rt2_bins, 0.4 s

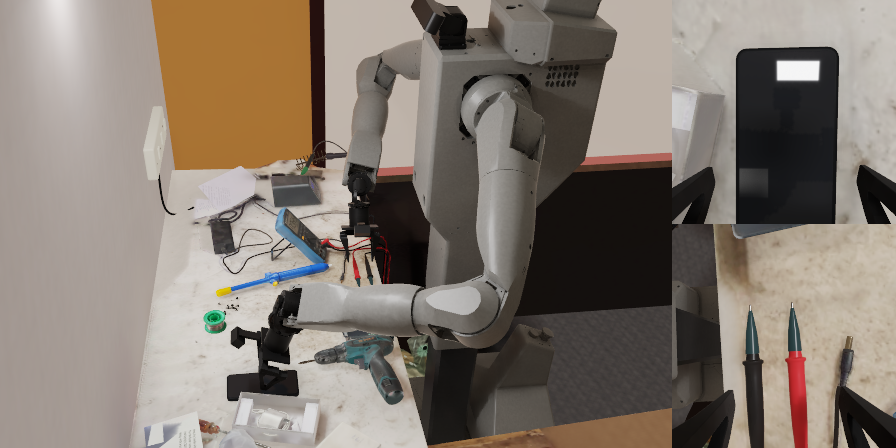R 277 -70 59, 2 47 -88, 100 -6 0, 65. L 560 336 52, 36 0 -93, -1 -100 0, 89. Camera 525 1582 1316, -9 -82 -56, -99 11 0

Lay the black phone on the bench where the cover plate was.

0 125 125 124 126 125 139 68 131 130 121 131 132 127 1
